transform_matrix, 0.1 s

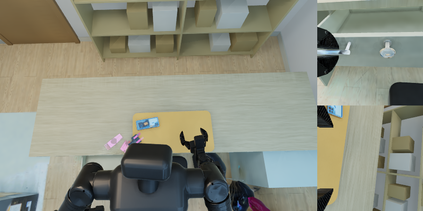R 277 -230 219, 83 11 -55, 15 -99 3, 105. L -43 435 -37, 74 0 -67, -67 0 -74, 12. Camera 46 -44 1406, 31 1 -95, -2 -100 -1
right matrix: 0.538 0.150 0.829 0.277 0.109 -0.988 0.108 -0.230 0.836 0.033 -0.548 0.219; gripper: 0.105
left matrix: -0.004 -0.671 0.741 -0.043 -1.000 0.002 -0.004 0.435 0.001 -0.741 -0.671 -0.037; gripper: 0.012

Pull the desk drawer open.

left matrix: -0.004 -0.696 0.718 -0.069 -1.000 0.002 -0.003 0.436 0.000 -0.718 -0.696 -0.037; gripper: 0.000
